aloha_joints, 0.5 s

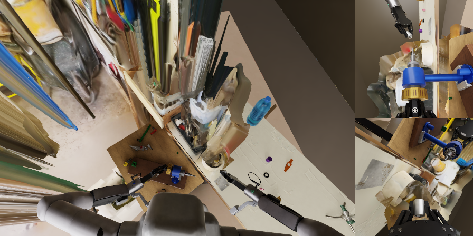R joints 18 103 -75 -122 -63 8 -32, 303 -226 112, 61 69 -38, -15 58 80, 24. L joints -45 68 110 -107 41 7 47, 318 87 99, 58 -81 -1, -1 0 -100, 24. Camera 37 12 1202, 47 2 -88, 5 -100 1
[-0.782, 1.184, 1.920, -1.870, 0.723, 0.121, 0.826, 0.34, 0.308, 1.798, -1.315, -2.127, -1.094, 0.134, -0.556, 0.34]

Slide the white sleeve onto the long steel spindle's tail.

[-0.782, 1.184, 1.920, -1.870, 0.723, 0.121, 0.826, 0.00, 0.282, 1.699, -1.363, -2.086, -1.073, 0.197, -0.666, 0.00]
